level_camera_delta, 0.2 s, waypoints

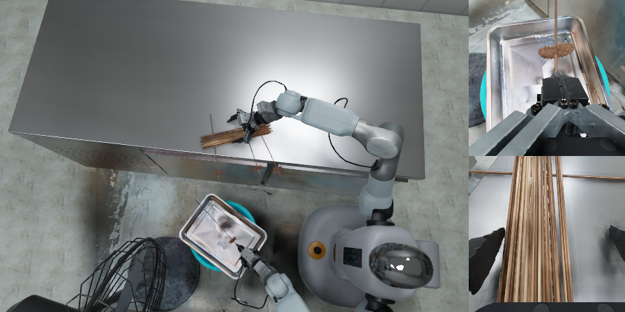R -24 1267 422, -76 63 -17, -22 0 98, 92. L 7 1505 -44, -55 67 50, 70 4 71, 1. Camera 2072, 0 97 24, 100 0 0

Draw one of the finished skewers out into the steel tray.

R500500500500500500500 L495608441498486491499
